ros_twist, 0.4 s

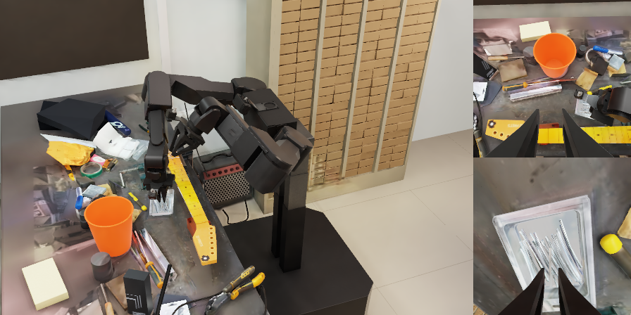R 530 60 30, -4 3 -100, 90 -43 -4, 14. L 506 228 338, 70 1 -71, 2 -100 0, 24. Base. Camera 772 1608 1267, -26 -78 -56, -95 32 0

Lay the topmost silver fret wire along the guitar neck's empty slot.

right_twist: {linear: {x: -0.001, y: 0.003, z: -0.018}, angular: {x: 0.00, y: 0.00, z: 0.01}}
right_gripper: {position: 0.015}
left_twist: {linear: {x: 0.000, y: 0.000, z: 0.000}, angular: {x: 0.00, y: 0.00, z: 0.00}}
left_gripper: {position: 0.024}
cmd_vel: {linear: {x: 0.000, y: 0.000}, angular: {z: 0.000}}
